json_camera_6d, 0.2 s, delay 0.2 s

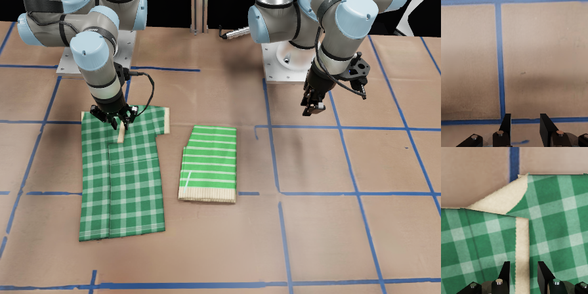R -311 -67 917, -6 50 87, 100 2 6, 30. L 247 -111 846, -7 50 87, -1 87 -50, 32. Camera 810, 7 -50 -86
{"right": {"position": [-0.311, -0.067, 0.917], "rotation": [-0.016, -0.868, 0.496, 0.998, 0.018, 0.064], "gripper": 0.030}, "left": {"position": [0.247, -0.111, 0.846], "rotation": [0.997, 0.040, 0.059, -0.005, 0.867, -0.498], "gripper": 0.032}}

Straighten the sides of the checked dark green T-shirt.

{"right": {"position": [-0.309, -0.081, 0.893], "rotation": [-0.016, -0.869, 0.495, 0.998, 0.018, 0.064], "gripper": 0.032}, "left": {"position": [0.247, -0.111, 0.846], "rotation": [0.997, 0.039, 0.060, -0.004, 0.867, -0.497], "gripper": 0.032}}
